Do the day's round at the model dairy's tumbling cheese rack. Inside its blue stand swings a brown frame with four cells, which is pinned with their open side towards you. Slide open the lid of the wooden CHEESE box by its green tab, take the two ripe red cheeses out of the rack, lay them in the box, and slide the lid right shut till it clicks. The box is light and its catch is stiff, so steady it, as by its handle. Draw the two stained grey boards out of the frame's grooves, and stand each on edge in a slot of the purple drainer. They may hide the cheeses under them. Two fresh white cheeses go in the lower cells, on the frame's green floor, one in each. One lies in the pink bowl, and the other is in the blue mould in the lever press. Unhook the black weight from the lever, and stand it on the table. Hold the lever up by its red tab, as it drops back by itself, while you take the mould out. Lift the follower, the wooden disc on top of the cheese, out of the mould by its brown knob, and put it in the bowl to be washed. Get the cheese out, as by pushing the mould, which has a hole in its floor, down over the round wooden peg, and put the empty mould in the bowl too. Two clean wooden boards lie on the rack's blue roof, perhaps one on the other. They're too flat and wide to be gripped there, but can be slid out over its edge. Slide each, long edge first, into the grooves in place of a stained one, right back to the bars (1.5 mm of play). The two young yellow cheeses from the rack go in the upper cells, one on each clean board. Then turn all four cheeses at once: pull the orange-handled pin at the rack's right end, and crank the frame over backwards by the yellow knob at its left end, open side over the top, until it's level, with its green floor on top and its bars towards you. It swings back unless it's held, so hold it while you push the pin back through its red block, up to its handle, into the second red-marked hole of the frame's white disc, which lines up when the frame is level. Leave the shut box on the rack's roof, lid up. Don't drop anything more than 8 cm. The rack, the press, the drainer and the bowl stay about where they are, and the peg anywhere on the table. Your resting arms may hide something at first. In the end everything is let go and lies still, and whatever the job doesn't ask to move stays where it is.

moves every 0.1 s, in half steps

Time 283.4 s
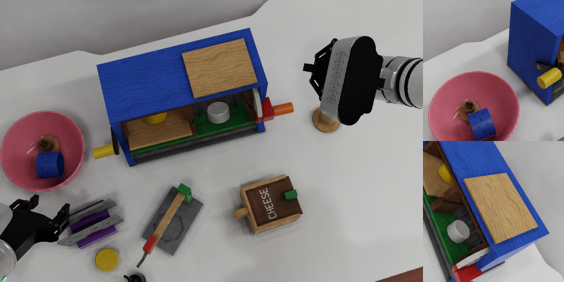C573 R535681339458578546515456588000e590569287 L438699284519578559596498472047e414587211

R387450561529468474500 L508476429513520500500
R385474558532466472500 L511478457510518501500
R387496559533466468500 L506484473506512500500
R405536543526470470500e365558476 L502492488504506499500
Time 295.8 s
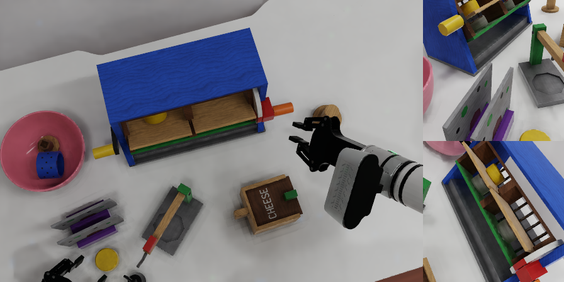C573 R538700317444565552524453585019e586598294 L451725263548563561579500438047e417620207

R618480499452532520500 L505506497
R609482499457528518500
R602484501462524515500
R584486499469520511500
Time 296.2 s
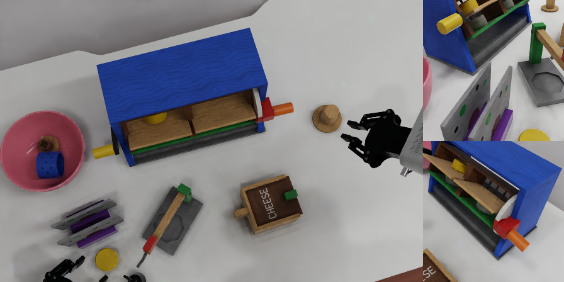C573 R558697316444572541547488587019e605585290 L451725263548563561579500438047e418620207

R571490499477514507500
R547492498483510507500
R536496499489506503500
R518498497
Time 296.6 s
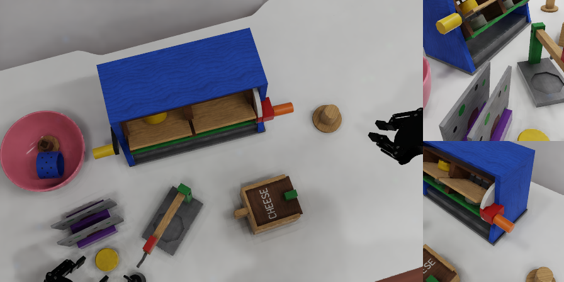C573 R566696316443574536554501584019e610581287 L451725263548563561579500438047e418620207

R508500502
hold
hold
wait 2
L506512508
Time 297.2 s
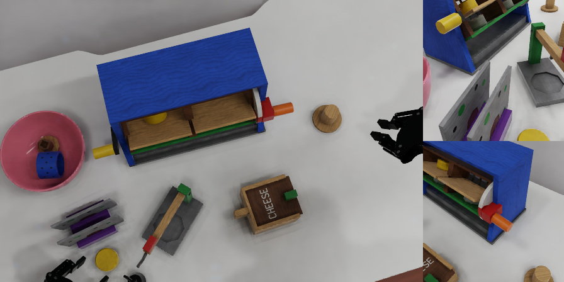C573 R567695316443574536554500584019e610581287 L451726263548563561579500438047e418621207

L512524516
L518532522
L521536527
L518528522
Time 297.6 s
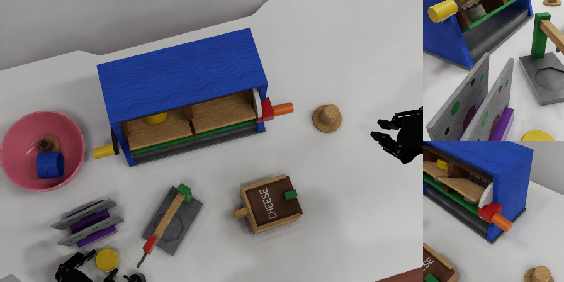C573 R567695316443574536554500584019e610581287 L455732267548563561579499438047e422627209

L512518516
L503508509502502501480
L502500507502502501480
L501498504500500500487
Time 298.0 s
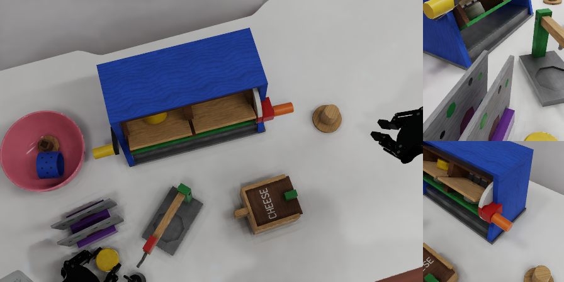C573 R567695316443574536554500584019e610581287 L455734268548563561578500438040e423630210

L499498502500500500488
L497498503499500502488
L497498503501500503488
L497498503
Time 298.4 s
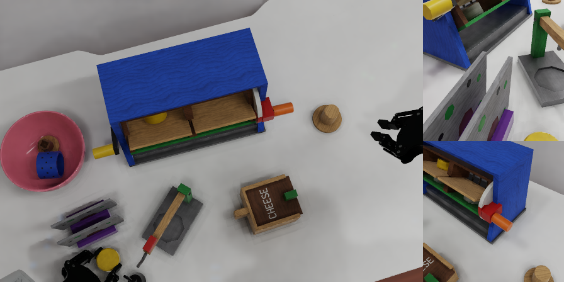C573 R567695316443574536554500584019e610581287 L456734268548563561578500437040e423629210

hold
hold
hold
L502478501
L500454500
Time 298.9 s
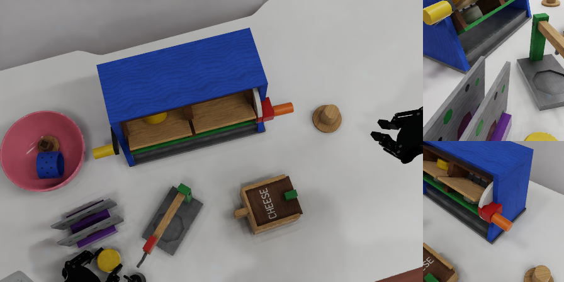C573 R567696316443574536554500584019e610581287 L457731268549563561578500438040e421625210

L494426505
L492410504
L490406505
L491408503
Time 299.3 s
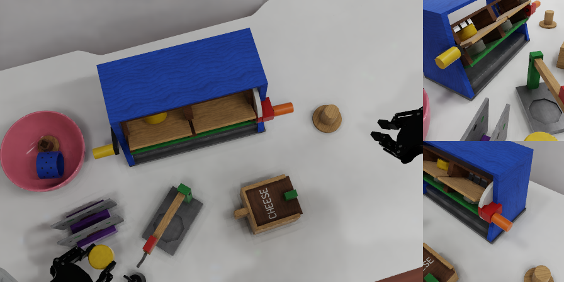C573 R567696316443574536554500584019e610581287 L456713268549563561578500438040e414609209

L502416515497496501490
L513422525495494503490
L540438554489484503490
L547460578484476505490
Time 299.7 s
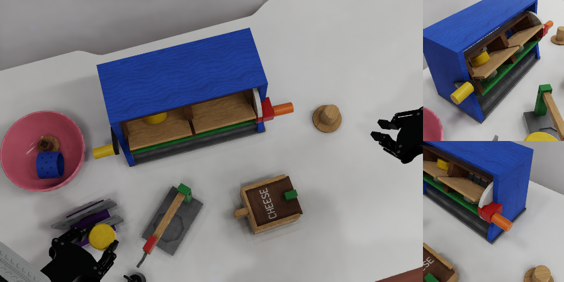C573 R567695316443574536554500584019e610581287 L461699277541567562583499445040e413595209

L546476546485486500490
L549484526486486491490e512480554
L535496528485484500490e532458606
L556482568480476502490e576434666
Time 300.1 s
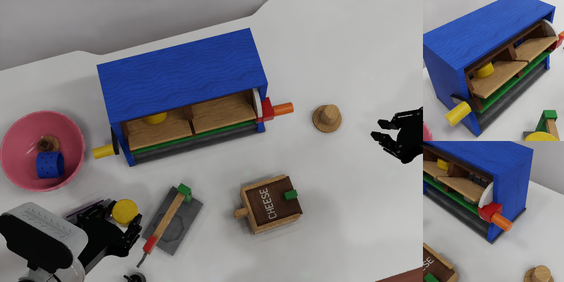C573 R567695316443574536554500584019e610581287 L468697283537572559588494453040e415591217

L573482588476470503490
L590480600475468505490e670420673
L595490593474468504490
L593496590474470504490
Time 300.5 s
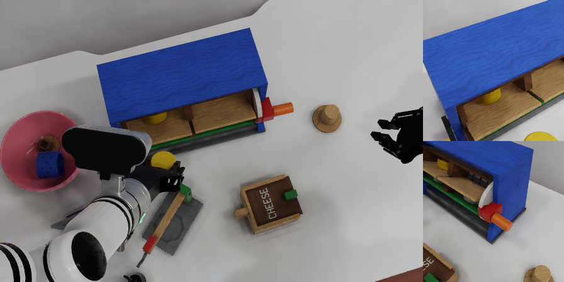C573 R567695316443574536554500584019e610581287 L482695302520583551597488481040e445576250

L593506584474472504490
L596512582475474505490
L588524566482480505490
L582532551486488506490
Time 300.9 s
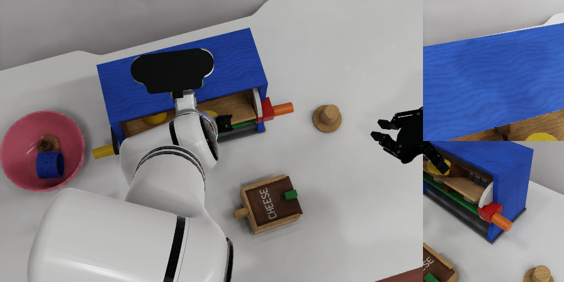C573 R567696316443574536554500584019e610581287 L500698321507592539599488509040e493578255

L552540533486494504490
L535536530492502504490
L507532519495500503490
L498524512
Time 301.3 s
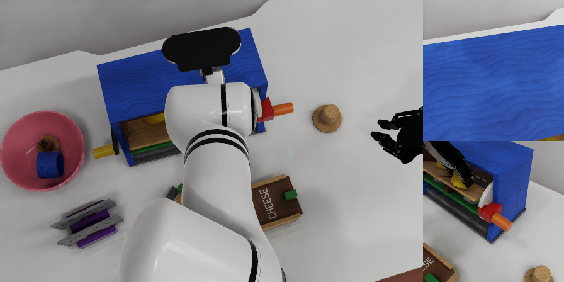C573 R567695316443574536554500584019e610581287 L506704327505594534599490512040e501593255

L494512506497502501514
L498506499499502502508
L499504497499500502505
hold
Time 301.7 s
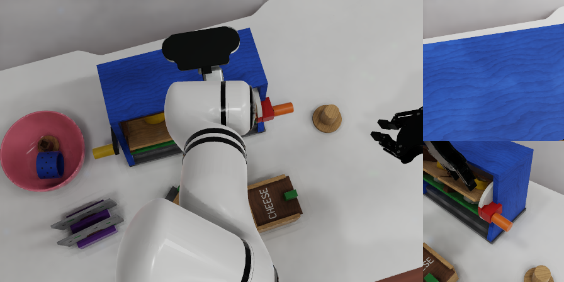C573 R567696316443574536554500584019e610581287 L506705328505594534599490512048e500596256

Le493496502
Le492496504
L497498503
hold
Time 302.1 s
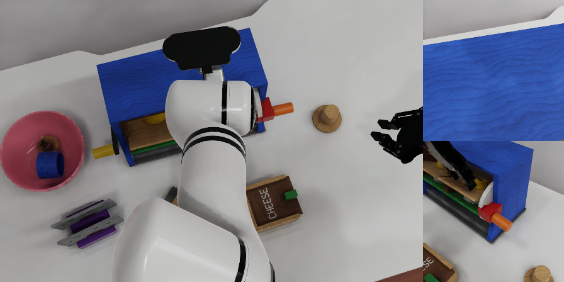C573 R567695316443574536554500584019e610581287 L506705328505594534599491511048e500595256

hold
hold
hold
hold
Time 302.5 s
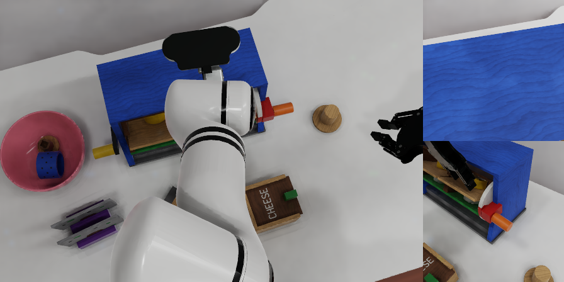C573 R567696316443574536554500584019e610581287 L506705327505594534599491511048e500594256

hold
R489504503507496492516 L496486486501506503489
R477508505513490485516 L492472472504512508489
R455514511520486475510 L481450460509526519493
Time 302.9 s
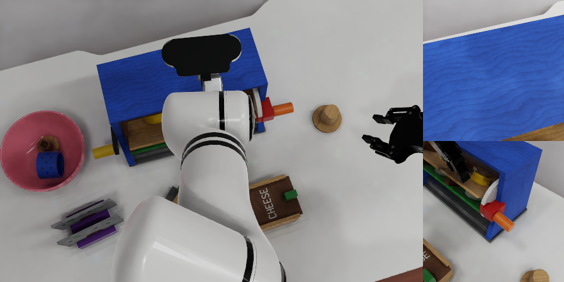C573 R564697318448576539548488587034e605581288 L504702323502594535600496504038e501587255

R443522520528480463500 L468436454514542529500
R430526516529480461500 L452448458515548534500
R426528516532478458500 L444464466515548534500
R426528515533476456500 L433490473515548534500
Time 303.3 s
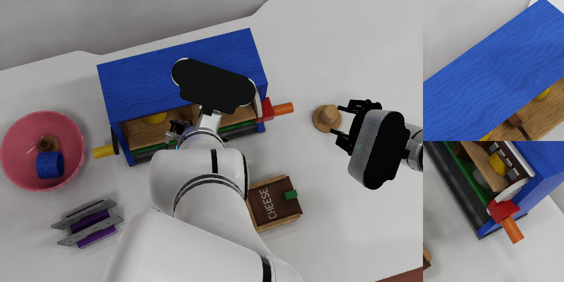C573 R552702323465579551524455586035e579585292 L493694315494589545593522470037e502574251

R424528514533474456500 L425508479514548536500
R433526513530474459500 L420520481514548536500
R438522512528476463500 L420524481514548536500
R451518510524482470500 L417528478512548535500
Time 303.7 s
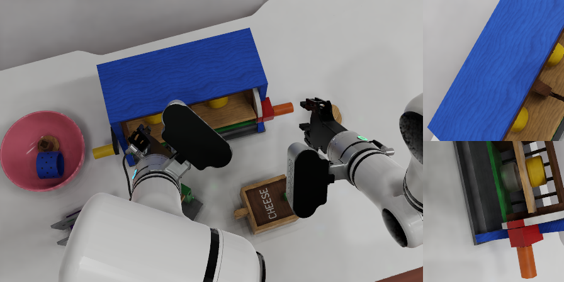C573 R539706327478574563494434575035e548593284 L476696312490581558567549444037e496578255

R458516506518484476500 L418530474510550535500
R474512502512490483500 L426528477509544532500e486576519
R483508501507494490500 L434526477509540530500e488582513
R492504500504498495500 L450524480507534525500
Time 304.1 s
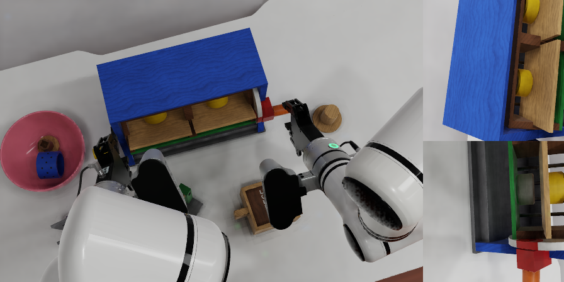C573 R534709328482571568482430569035e539598276 L461701309491573568534566433037e491592258

L456522480505526518500
L472514489504520514500
Re511502512 L480510492501514509500
Re511502512 L493506496501508504500e475506505
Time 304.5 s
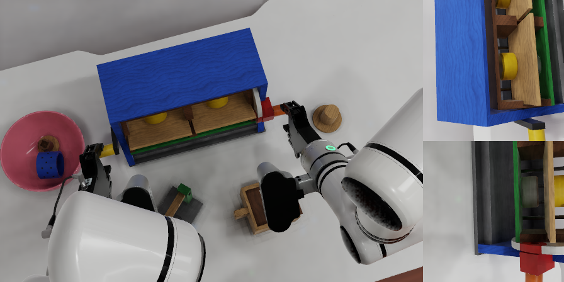C573 R534709327482571568481430568035e539598276 L456703307494571570519570431037e487599259

R505498506 L497502497e482498503
hold
hold
hold
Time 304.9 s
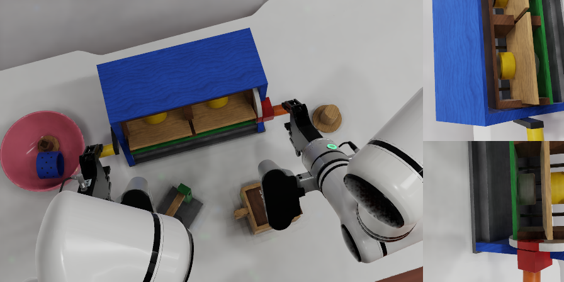C573 R534709328482571568481429568035e539598277 L456703307494571570518570431037e485599260

hold
hold
hold
hold
R498508508 L500508508
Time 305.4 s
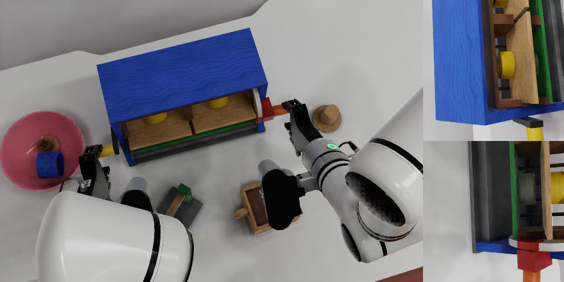C573 R534709328482571568482429568035e540598277 L456703307494571570518570431037e485599260

R495516515 L497516518
R494526519 L495526522
R494532519 L495530522
R496524513e517520514 L498524514e477508501
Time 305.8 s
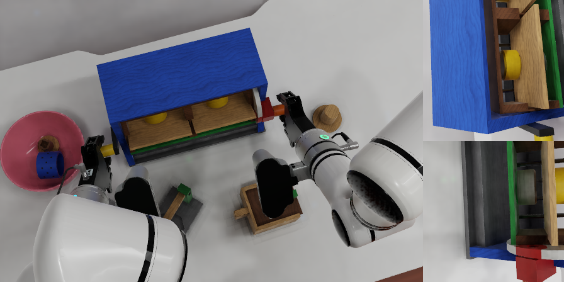C573 R532713333482570569481429568035e541601278 L455708312494571571518570431037e484602260

R498516506e517514514 L498516508e476502503
R501508504499500502475 L497508503501498498474
R499502502499500502475 L499504502500498500474
R501502498500500500485 L501502498500500500483
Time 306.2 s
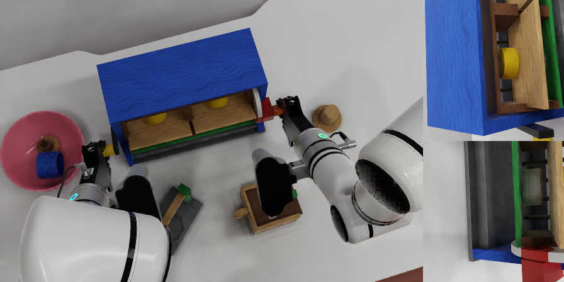C573 R532715333481571568482429568018e543603280 L455709312494571570519570431019e481602260

R500500500500500500493 L500500500500500500493
R500500500500500500493 L500500500500500500493
R500500500500500500493 L500500500500500500493
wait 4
R510500503
R520500504
R523500505
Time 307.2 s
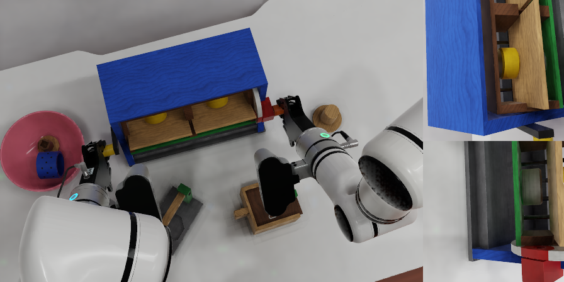C573 R534715334481571568481429568018e544603281 L455709312494571570519570431019e481602260

R527500506
R510500503
R504500501
hold
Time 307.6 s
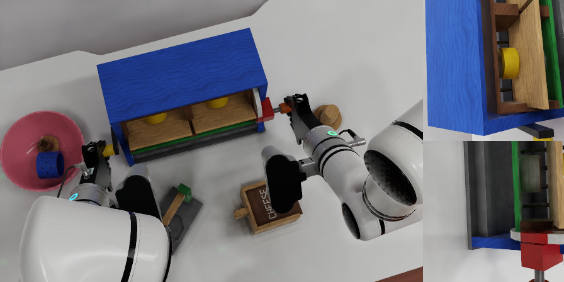C573 R536715335481571568482429568018e545603281 L455709312494571570519570431019e481602260

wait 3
R503500499500500500507 L498494506500500500507
L496486511
L497482518
L495482522
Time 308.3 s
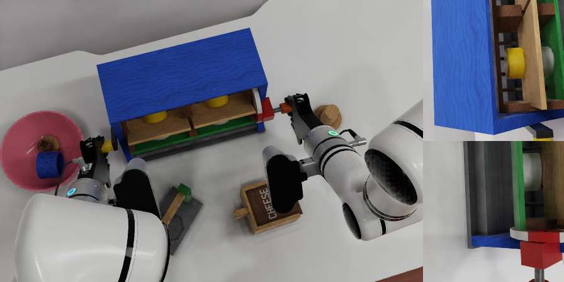C573 R536714335481571568482429568018e546603282 L454707314494571570519570431019e481600260

L495484523
L495486523
L493492521
L495494522
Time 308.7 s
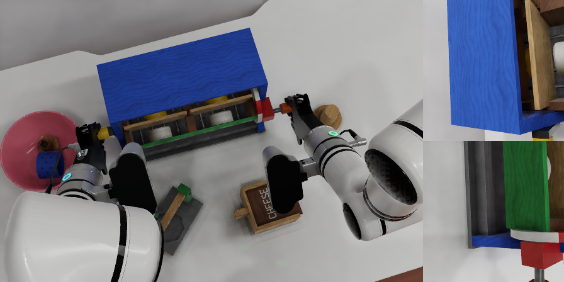C573 R536714334481571568482429568018e546603282 L453705319493570571519570432019e480597260

L495498523
L494500525
Re510500507 L494504527
Re510500507 L494508527
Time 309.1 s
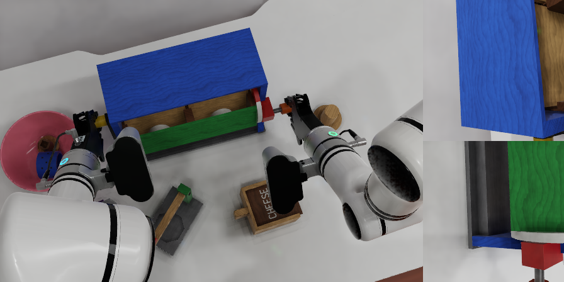C573 R536715334481571568481429568018e546603282 L451705324493571570519570431019e478597261

L494514525
L495516523
L495520522
L496524520
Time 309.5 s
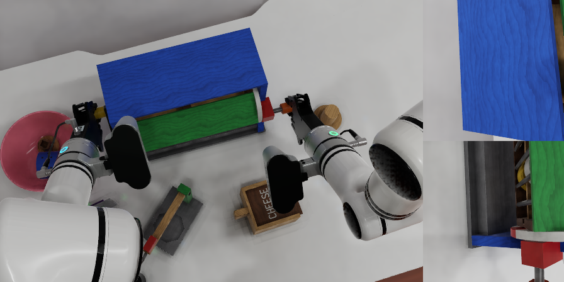C573 R536715334481571568482429568018e547603282 L450708329493571570519570431019e475601260

L496526513
L496528511
L498526506
L499524504
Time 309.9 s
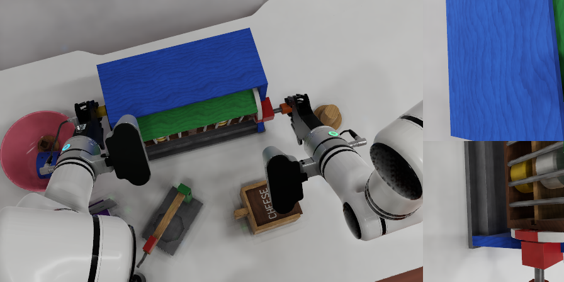C573 R536715334481571568482429568018e547603282 L450714331494571570519570431019e474606260

L499514502
L500504500
hold
hold
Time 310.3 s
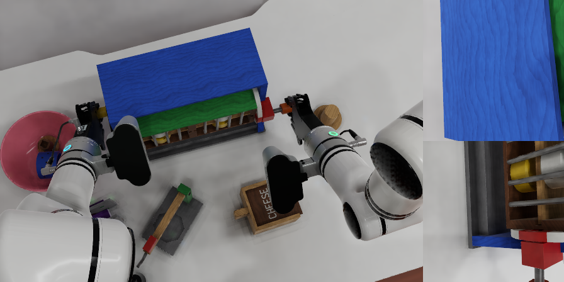C573 R536715334481571568482429568018e547603282 L450715331494571570519570431019e473607259

R494500500
R488500498
R484500497
R483500495
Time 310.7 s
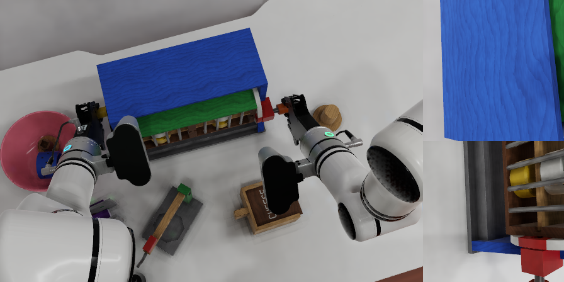C573 R534714334482571568482429568018e546603282 L450715331493571570519570431019e473607259

R483500495
R482500497
R482500497
R482500497
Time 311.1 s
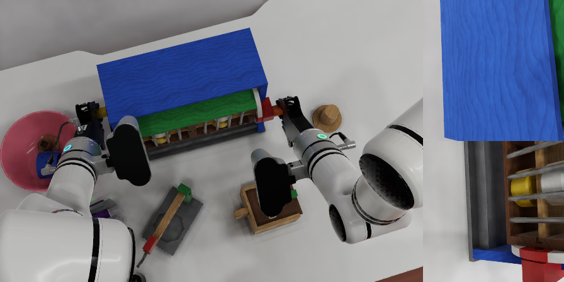C573 R532715333482571568482429568018e544603280 L450715331493571570519570431019e473607259

R486500498
R488500498e505502504
R500500500500500500500
hold
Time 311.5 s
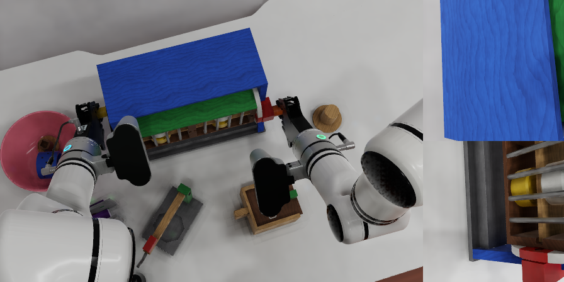C573 R532714333483571569482429568018e545603281 L450715331493571570519570431019e473607259

hold
hold
R498500499500498500514 L500500500500500500514
R498500499500498500514 L500500500500500500514
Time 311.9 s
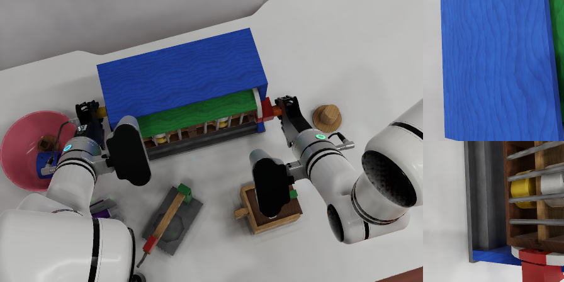C573 R532714333482571568482429568026e545603281 L450715331494571571519570431026e473607259

R500500500501500498510 L500502500500500500510
hold
hold
hold
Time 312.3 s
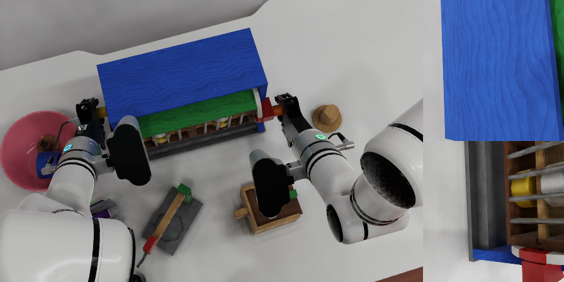C573 R532714333483571569481429568031e545602281 L450715331494570571519570432032e474607259

hold
R503490490 L502490488
R506478481 L503478478
R522468471492506512500 L505466458495502496505
R537458468485514522500 L510460436488502492505
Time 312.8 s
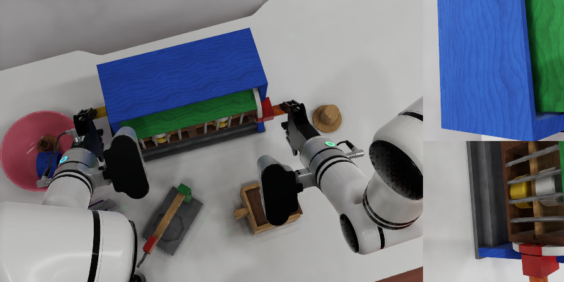C573 R535710328480573566487432572031e549598283 L450711323495574568520567428035e474601260

R558460476475520532500 L515464412478500485500
R562466482468524540500 L525466401472502481500
R575470488468526542500 L552468409472502483500
R576470486468526542500 L578472424474502483500
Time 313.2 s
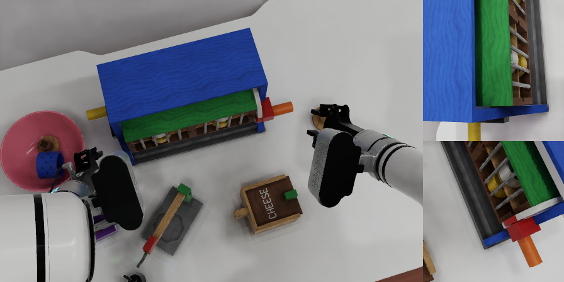C573 R546704322467579552518451585031e576588292 L458706302505586551527548417036e471584259

R578470485466528542500 L605474451479504485500
R576470484467526540500 L609478467483502488500
R574474490472522535500 L619488475483504488500
R574478492476520530500 L617498474481504488500
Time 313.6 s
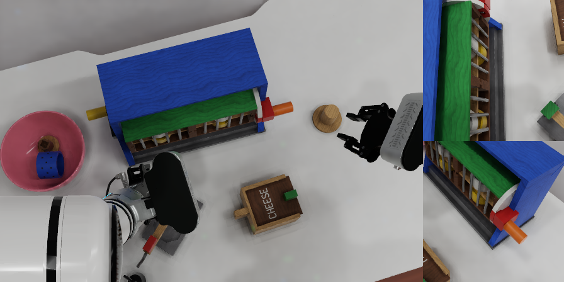C573 R557698318450577539544483588031e610582287 L481704294515591538530532410036e476576258

R566486489481516521500 L611520474479504487500
R558492489485512514500 L604538476476502484500e463530509
R534492492490506512500 L585554476476502484500
R522492496496502507500 L567560481477504486500
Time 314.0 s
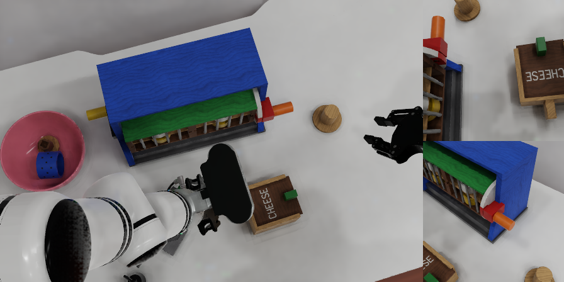C573 R566696316444575535553499585031e623582279 L503712289526594522529514405036e468583259

R509494499 L547554483478498489500
R504498501 L531546487482496490500e458584493
L528534486487498494500e489556496
L526522489489496494500
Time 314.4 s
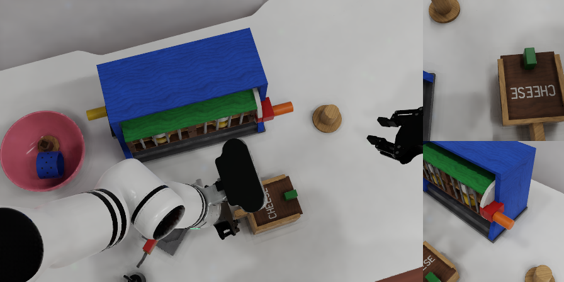C573 R567696316444575535553500585031e623581279 L510720287532594512530502405036e457598258

L512510495
L503504497
hold
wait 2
L506510502
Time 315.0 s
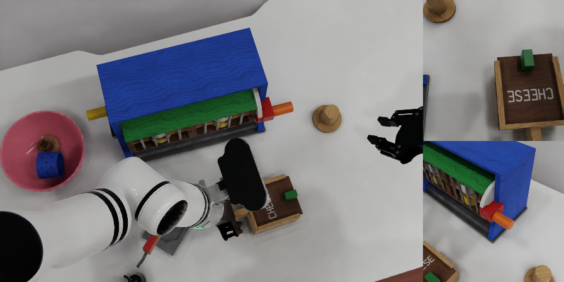C573 R567695316444575535553500585031e623581279 L511721287532594510530500405036e457602257

L510522503
L514532502
L516536501
L513528500
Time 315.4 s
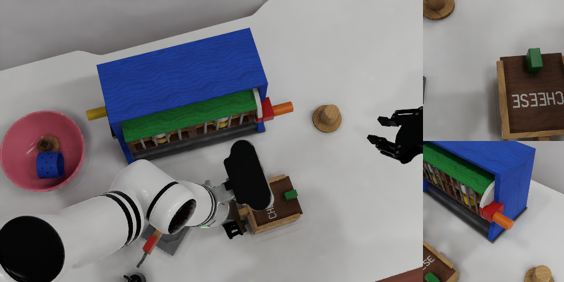C573 R567695316444575535553500585031e623581279 L513727288532594511531500405036e459607257

L509518499
L504508499501498498464
L503502499501498498464
L498500499500500500477
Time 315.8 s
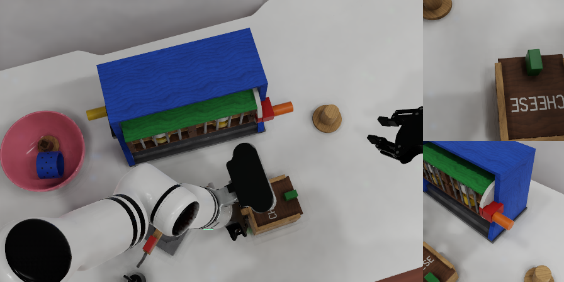C573 R567695316444575535553500585031e623581279 L515729287533594510531500405012e460610257

L497500501499500502489
L497500501500500500489
L498500499500500500489
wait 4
L500484500
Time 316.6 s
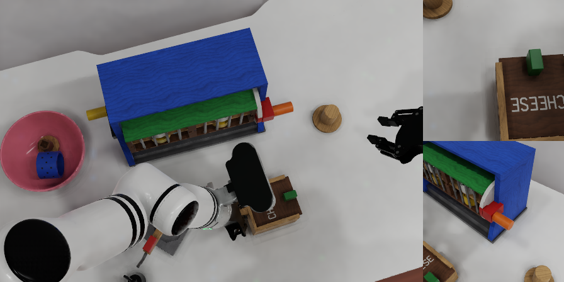C573 R567695316444575535553500585031e623581279 L514728287533594510531499405012e460608257

L499470502
L496436513502488501490
L492412518502472501490
L485392533504458499490
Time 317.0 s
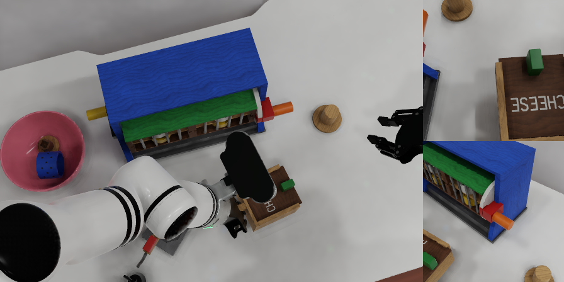C573 R567695316444575535553500585031e623581279 L512715288530594514546498411012e462593258

L479384540504446499490
L478380543506442500490
L482380543506442500490
L475392547504442501490
